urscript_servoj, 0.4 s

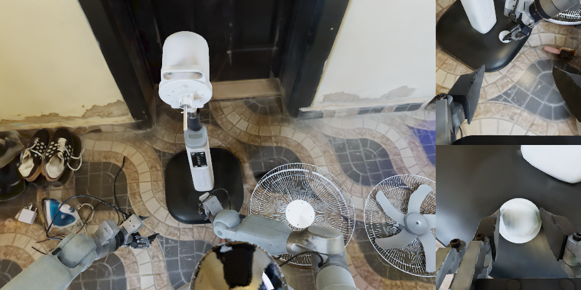R joints -24 78 -56 61 67 -18 28, 480 78 59, 50 29 -82, 50 -86 0, 41. L joints 4 4 64 -120 -53 11 18, 334 247 347, 37 -52 -77, -82 -58 0, 69. Camera 45 19 1564, 43 -1 -91, -7 -100 -2
servoj([-0.4192, 1.3689, -0.9813, 1.0726, 1.1759, -0.3160, 0.4969]) # right
rq_move(143) # right
servoj([0.0768, 0.0708, 1.1174, -2.0905, -0.9202, 0.1935, 0.3173]) # left
rq_move(65) # left

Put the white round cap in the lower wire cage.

servoj([-0.4192, 1.3646, -0.9815, 1.0759, 1.1760, -0.3155, 0.4939]) # right
rq_move(255) # right
rq_move(63) # left
